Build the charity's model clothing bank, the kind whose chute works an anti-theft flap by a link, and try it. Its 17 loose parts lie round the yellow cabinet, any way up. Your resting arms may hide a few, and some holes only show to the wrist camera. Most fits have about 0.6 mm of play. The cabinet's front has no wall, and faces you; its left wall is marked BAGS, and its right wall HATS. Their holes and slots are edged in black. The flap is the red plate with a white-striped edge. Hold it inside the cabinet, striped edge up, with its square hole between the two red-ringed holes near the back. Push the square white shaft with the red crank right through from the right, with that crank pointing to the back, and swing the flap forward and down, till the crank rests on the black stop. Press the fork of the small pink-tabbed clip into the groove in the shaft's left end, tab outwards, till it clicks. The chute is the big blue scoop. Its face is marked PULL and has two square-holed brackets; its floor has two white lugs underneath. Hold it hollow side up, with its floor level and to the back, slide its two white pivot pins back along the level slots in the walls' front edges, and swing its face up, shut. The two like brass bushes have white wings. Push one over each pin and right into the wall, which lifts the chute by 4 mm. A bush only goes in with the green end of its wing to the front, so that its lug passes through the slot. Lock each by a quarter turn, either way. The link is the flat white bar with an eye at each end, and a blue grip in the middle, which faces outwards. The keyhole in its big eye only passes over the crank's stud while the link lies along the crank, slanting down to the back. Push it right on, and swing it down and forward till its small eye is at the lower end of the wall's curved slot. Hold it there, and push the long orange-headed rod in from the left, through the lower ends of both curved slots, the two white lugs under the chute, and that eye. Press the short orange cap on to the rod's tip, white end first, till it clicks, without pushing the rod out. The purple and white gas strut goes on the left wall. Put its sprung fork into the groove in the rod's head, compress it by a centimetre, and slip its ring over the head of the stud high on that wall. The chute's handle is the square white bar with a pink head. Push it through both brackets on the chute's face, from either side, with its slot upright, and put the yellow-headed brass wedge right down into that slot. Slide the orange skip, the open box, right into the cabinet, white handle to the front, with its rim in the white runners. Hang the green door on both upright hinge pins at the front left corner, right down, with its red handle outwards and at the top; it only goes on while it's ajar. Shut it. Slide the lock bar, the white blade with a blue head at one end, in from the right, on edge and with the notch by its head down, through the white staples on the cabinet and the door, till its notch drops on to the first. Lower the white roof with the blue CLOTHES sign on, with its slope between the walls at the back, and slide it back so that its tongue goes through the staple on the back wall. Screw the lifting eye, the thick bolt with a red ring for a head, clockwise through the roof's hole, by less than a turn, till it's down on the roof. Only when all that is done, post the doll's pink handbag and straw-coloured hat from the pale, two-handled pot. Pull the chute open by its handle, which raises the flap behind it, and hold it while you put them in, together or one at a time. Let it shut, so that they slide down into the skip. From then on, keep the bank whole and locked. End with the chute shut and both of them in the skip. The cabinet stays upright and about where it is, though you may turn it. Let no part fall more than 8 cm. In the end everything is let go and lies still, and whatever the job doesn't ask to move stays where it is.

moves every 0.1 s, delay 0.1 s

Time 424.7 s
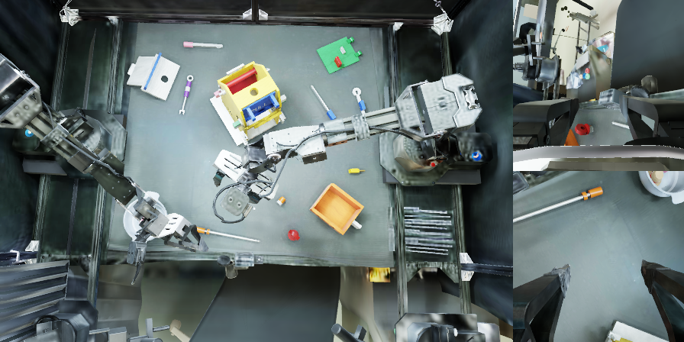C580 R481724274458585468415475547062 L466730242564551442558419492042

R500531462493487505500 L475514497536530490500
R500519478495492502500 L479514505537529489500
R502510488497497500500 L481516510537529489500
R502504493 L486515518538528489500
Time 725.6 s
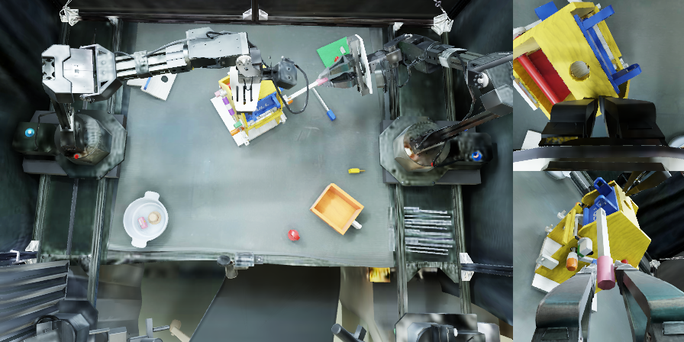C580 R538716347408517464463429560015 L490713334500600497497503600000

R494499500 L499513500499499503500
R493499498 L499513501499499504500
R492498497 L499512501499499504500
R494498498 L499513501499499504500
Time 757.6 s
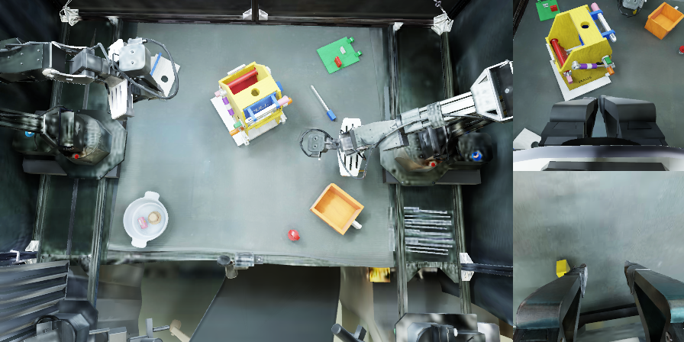C580 R566758308514599506506493600032 L449688326564576506488502599000

R503494472493491486500
R497495486497496495500
R494496494
R494497496
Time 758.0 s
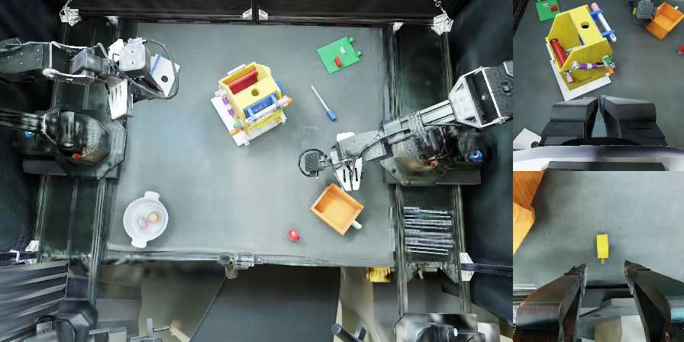C580 R569757299531595500498500600032 L449688326564576506488502599000

R494497497
R495497497
R494497497
R494497497
R495497497
R494497497
R494497497
R494497497
R494497497
R494497497
R494497498
R493496497
R494497497
R494497497
R494497497
R495497498
R494497497
R494497497
R494497497
R494497497
R494497497
R495500497
R496502497
R496503498
R498505498500498501500
R499506498
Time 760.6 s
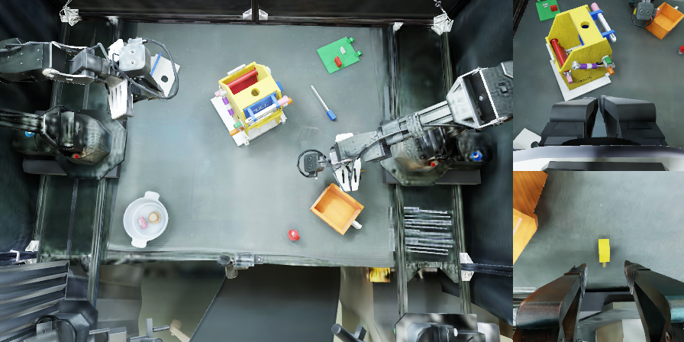C580 R568758299530595500498501600032 L449688326564576506488502599000

R500506498
R501506499500497500500
R502507499500497500500
R502506499
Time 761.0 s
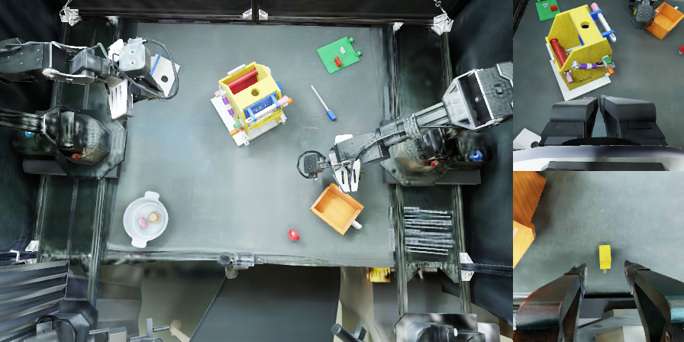C580 R568761299530596500497501600032 L449688326564576506488502599000

R501506499
R501506499500497500500
R501506499500497499500
R501506499
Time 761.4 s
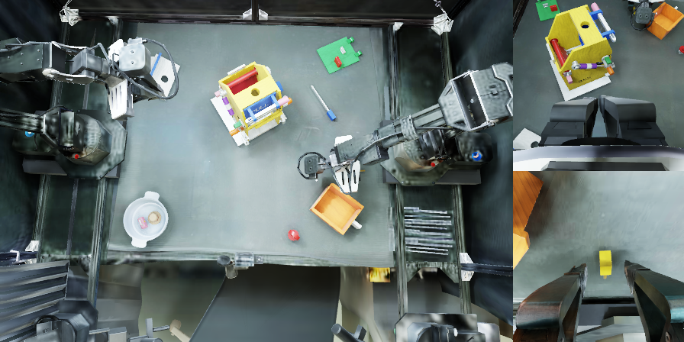C580 R569763299530595501496501600032 L449688326564576506488502599000

R502507499
R502505499
R501503498
R500502499
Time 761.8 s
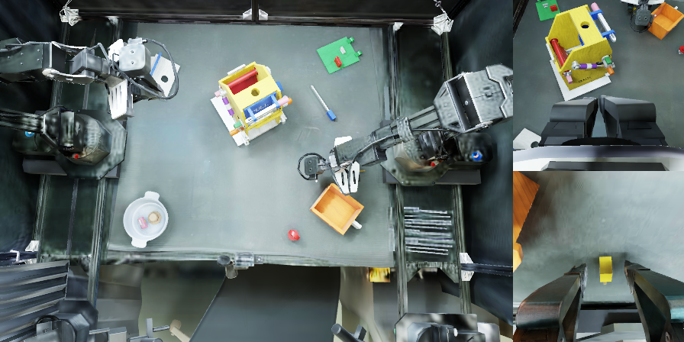C580 R570765299530595501496501600032 L449688326564576506488502599000

R500503498
R500503499
R501503499
R500502499
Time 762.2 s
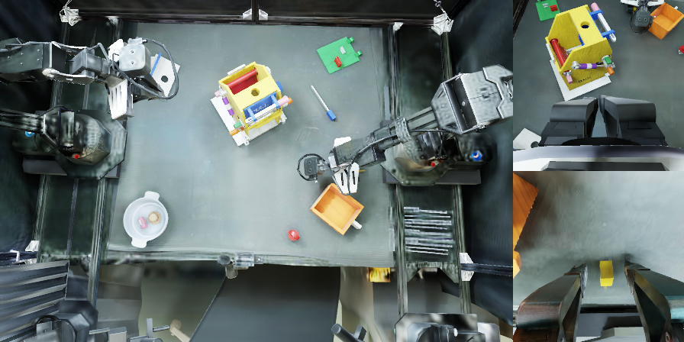C580 R570766299530595501495501600032 L449688326564576506488502599000

R500503498
R500503499
R500500500500500500500
hold
R500500500
R499499500
R499497500
R499497500
R500497501
R499497500500500500469
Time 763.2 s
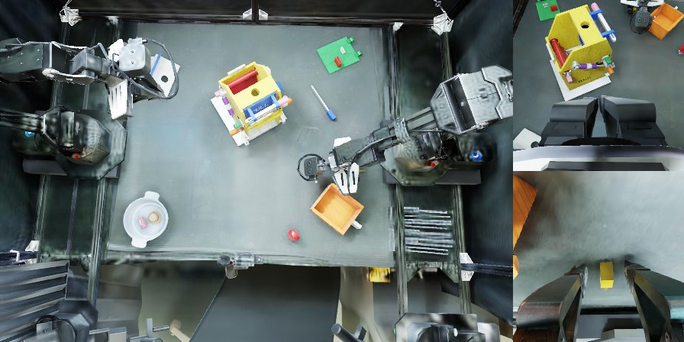C580 R570767299530595501495501600032 L449688326564576506488502599000

R499497500500500500469
R498497500500500501483
R498498500500500501491
R497498500500499501491
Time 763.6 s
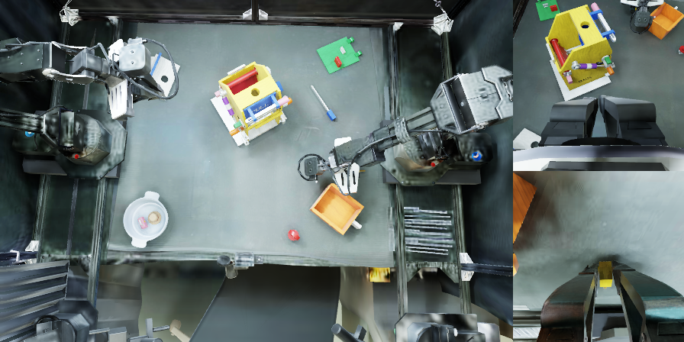C580 R570767299531595501495501600010 L449688326564576506488502599000

R498498500500500501491
R498498500
R498497500
R498498500
R498498500
R499497500
R498498500
R498498500
R498498501
R498498500
R499498500
R499498500
R499498500
R499498500
R498498500
R498498500
R499499500
R499499500
R499499500
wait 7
R498492500
R499485500
R497477500
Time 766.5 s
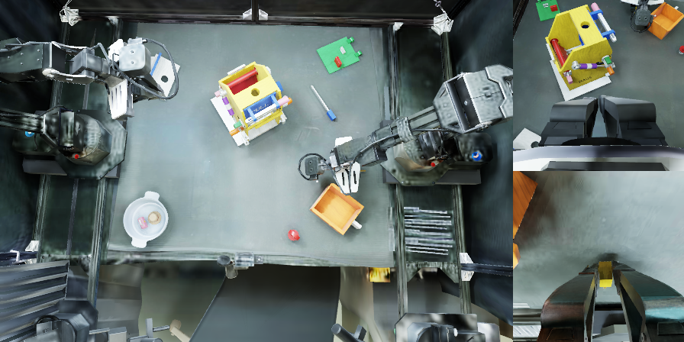C580 R570765299531595501496501600010 L449688326564576506488502599000

R495472500499500502491
R487469502497498508491
R480467504496496514491
R464463509494494521491
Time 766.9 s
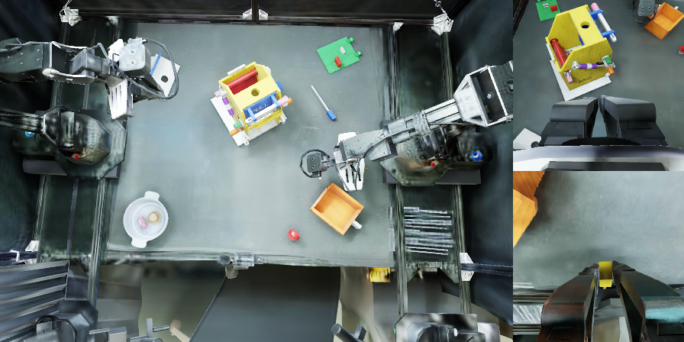C580 R569755300526597500494502600010 L449688326564576506488502599000

R453460512492492526491
R444457515492492528491
R441455516492493527491
R440454516492494526491
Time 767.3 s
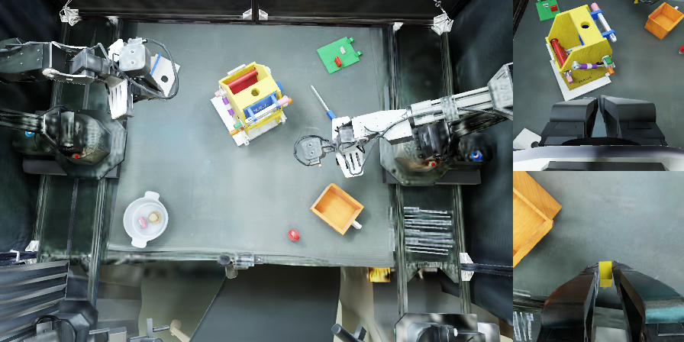C580 R554742304497600492482507598010 L449688326564576506488502599000

R440453516492494525491
R439452516492495524491
R438451516493495524491
R438452516493495524491
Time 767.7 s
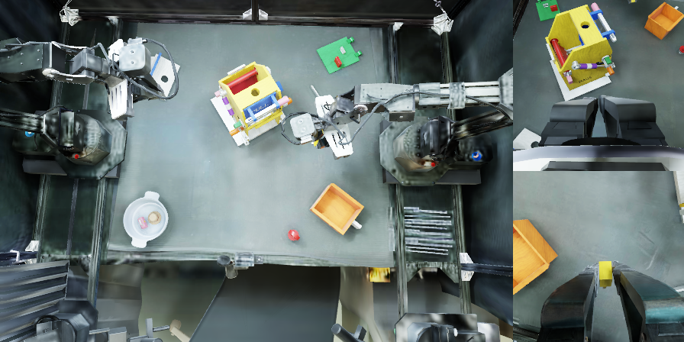C580 R534726310470594483472509595010 L449688326564576506488502599000

R438452516492494524491
R438452517492494525491
R439451517491494525491
R440451517490494528491
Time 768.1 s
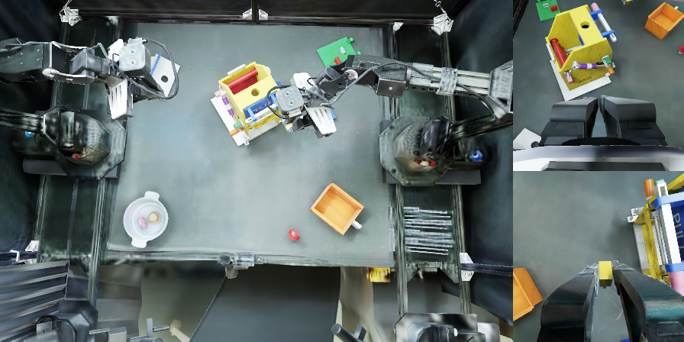C580 R514710315448581471460507592010 L449688326564576506488502599000

R442453516490494529491
R452463514490495527491
R461471511491496524491
R476490508493498515491
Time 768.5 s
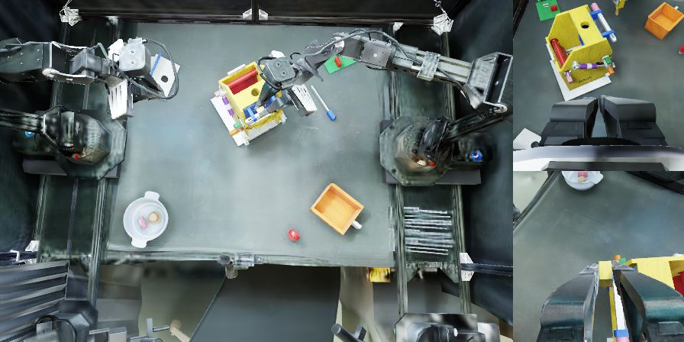C580 R497698320430558459450501587010 L449688326564576506488502599000

R487502504496500507491
R493508502498501503491
R497511501
R497508501
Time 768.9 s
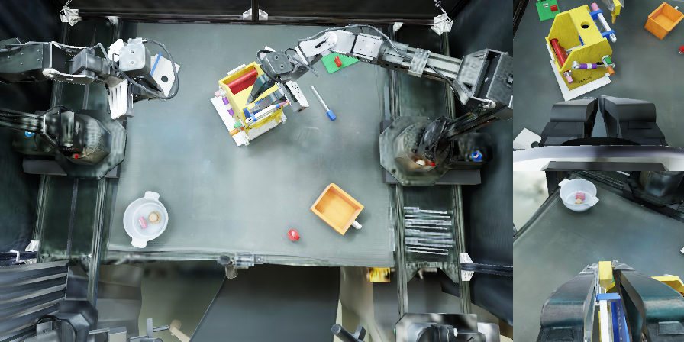C580 R493698321425550456449500586010 L449688326564576506488502599000

R498503501
R498502501
R498501501
R498500501
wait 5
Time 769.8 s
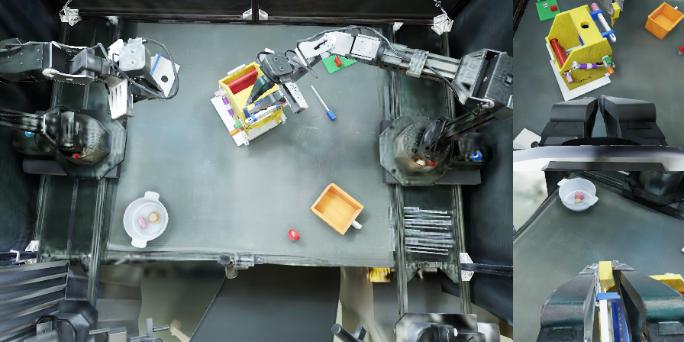C580 R493699321425549456449500586010 L449688326564576506488502599000

hold
hold
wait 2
R500503499
R499506499500499500491
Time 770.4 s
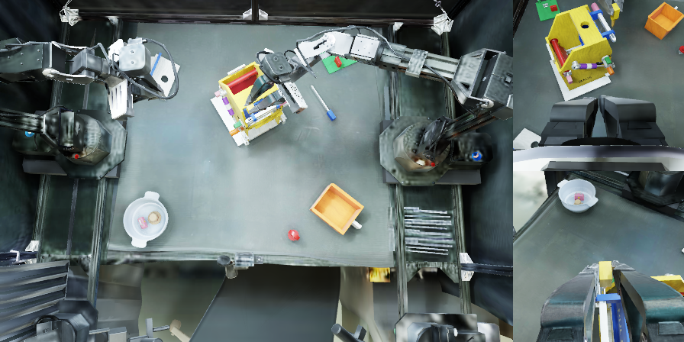C580 R493699321425549456450500586010 L449688326564576506488502599000

R499508499
R500507498500499499491
R500508498499499499491
R500507498
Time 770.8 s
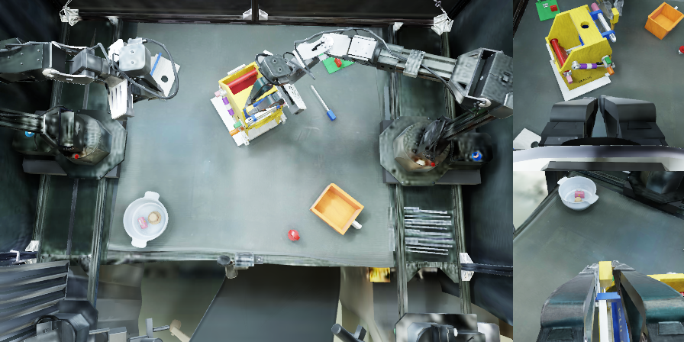C580 R492702321425549455449500586010 L449688326564576506488502599000

R500505497
R500502499
hold
hold
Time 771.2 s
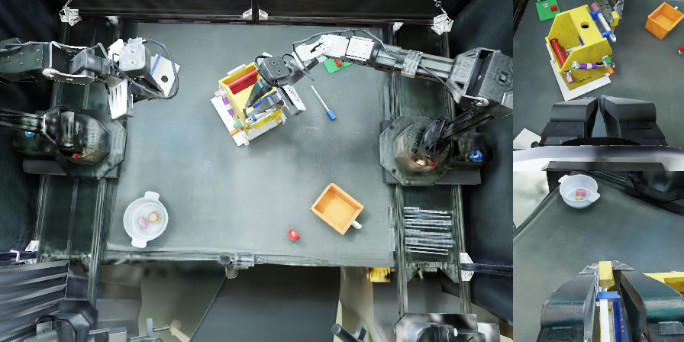C580 R492703321426549455449501586010 L449688326564576506488502599000

hold
hold
R501501498501499500491
R501500498
R501500498
R500500498
R501500498
R500500498
R500499498
R500499498
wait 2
R500499497
R500499498
R500499498
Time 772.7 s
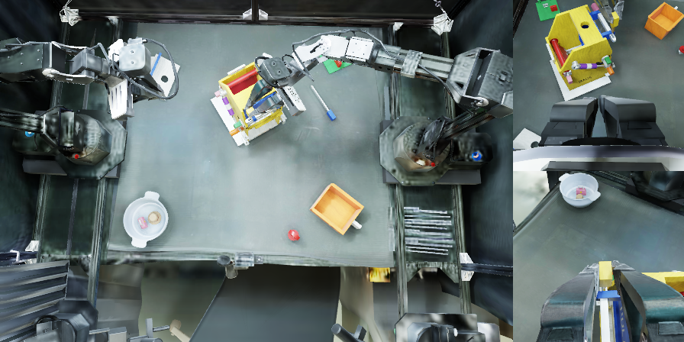C580 R492704321426549455448501586010 L449688326564576506488502599000

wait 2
R501501498
R500503499500499500491
R500504498
R500505498
R500507500
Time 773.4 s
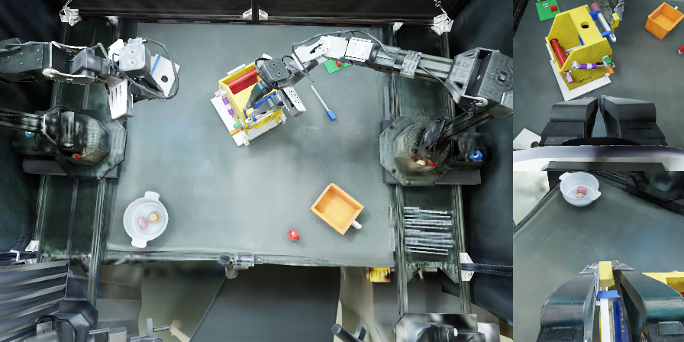C580 R492704321426550454448500585010 L449688326564576506488502599000

R500507499
R499507499
R500507499
R500507499
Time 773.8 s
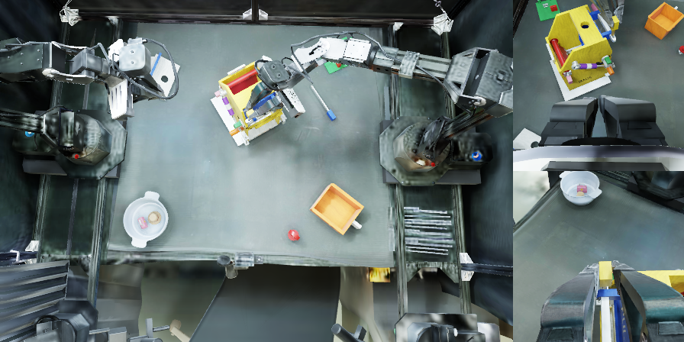C580 R492706321426550454447500585010 L449688326564576506488502599000

R500507499
R500507499
R500507500
R500507500
